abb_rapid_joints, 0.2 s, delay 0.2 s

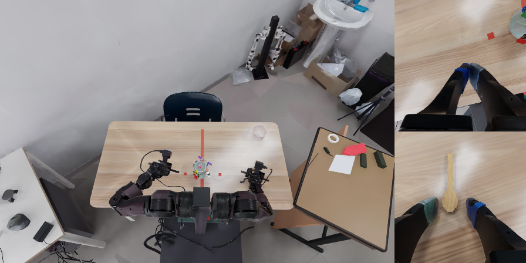R joints 6 32 -22 54 51 -12 5, 321 -333 14, 70 -24 -67, -32 -95 1, 34. L joints -15 -64 29 120 -59 23 62, 261 193 185, 41 -11 -91, -27 -96 0, 0. Camera -195 22 1337, 51 1 -86, 2 -100 0
T_ROB_R: MoveAbsJ [5.9,32.4,-22.1,54.2,51.2,-12.1,4.7], vmax, fine, tool0;
T_ROB_R: g_MoveTo 33.8;
T_ROB_L: MoveAbsJ [-15.1,-64.4,28.6,120.0,-59.0,23.1,61.8], vmax, fine, tool0;
T_ROB_L: g_MoveTo 0.0;

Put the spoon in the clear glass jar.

T_ROB_R: MoveAbsJ [7.6,31.6,-22.5,51.5,50.9,-11.0,5.4], vmax, fine, tool0;
T_ROB_R: g_MoveTo 0.0;
